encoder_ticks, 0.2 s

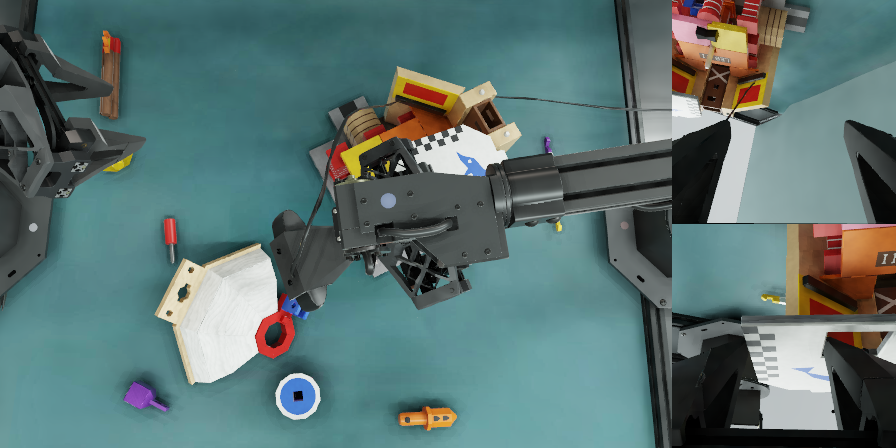R joints 8 21 -15 -7 111 -14, -32 -110 192, 15 -45 -88, 94 33 -1, 43. L joints -1 -43 36 18 61 138, 47 206 280, 23 -58 -78, 83 54 -15, 62. Camera -158 14 784, 21 -3 -98, 0 -100 3
2140,2282,1873,1971,3309,1887,43,2038,1564,2455,2253,2742,3622,62

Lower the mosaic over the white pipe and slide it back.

2115,2315,1849,1930,3297,1831,0,2038,1564,2455,2253,2742,3622,61
